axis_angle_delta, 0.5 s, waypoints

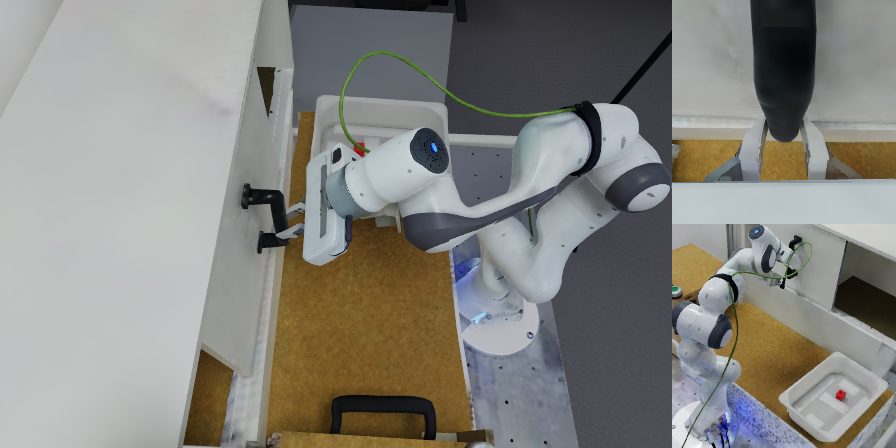R 546 59 407, 69 1 -73, 1 -100 0, 31. Camera 452 422 1139, 0 -45 -89, -100 -3 2

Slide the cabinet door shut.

position: 0.4 8.0 0.5; rotation: -0.31 -0.66 -0.69 1.5; gripper: 0.0
